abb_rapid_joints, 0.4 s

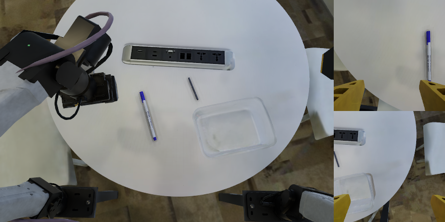R joints -12 77 97 -83 -7 -11, 276 -348 310, 46 3 -89, 2 -100 -2, 94. L joints -29 84 75 -72 -6 -38, 254 191 174, 19 3 -98, 17 -98 0, 64. Camera 40 9 710, 31 1 -95, 2 -100 0
T_ROB_R: MoveAbsJ [-11.9,77.1,96.7,-83.3,-6.6,-11.1], vmax, fine, tool0;
T_ROB_R: g_MoveTo 94.0;
T_ROB_L: MoveAbsJ [-29.1,83.9,74.6,-72.2,-6.4,-38.3], vmax, fine, tool0;
T_ROB_L: g_MoveTo 63.7;

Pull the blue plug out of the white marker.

T_ROB_L: MoveAbsJ [-36.0,92.1,74.0,-67.8,-4.9,-50.6], vmax, fine, tool0;
T_ROB_L: g_MoveTo 56.5;
